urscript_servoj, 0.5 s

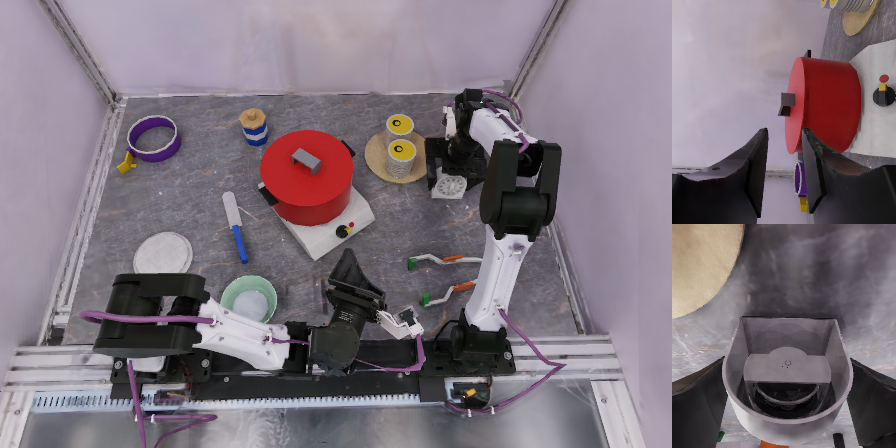R joints -5 124 94 -51 0 -2, 418 -338 37, 16 1 -99, -5 -100 -2, 87. L joints -93 106 49 53 -70 78, 145 -77 199, 91 -40 -2, -9 -14 -99, 29. Camera -150 -31 903, 47 -2 -88, -2 -100 1
servoj([-0.0887, 2.1670, 1.6404, -0.8893, -0.0078, -0.0276]) # right
rq_move(1) # right
servoj([-1.6259, 1.8566, 0.8579, 0.9331, -1.2225, 1.3576]) # left
rq_move(169) # left

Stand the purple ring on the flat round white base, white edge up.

servoj([-0.0898, 2.1160, 1.6843, -1.0003, -0.0082, -0.0272]) # right
rq_move(0) # right
servoj([-1.4194, 1.5218, 0.6827, 0.4938, -1.0251, 0.9778]) # left
rq_move(167) # left
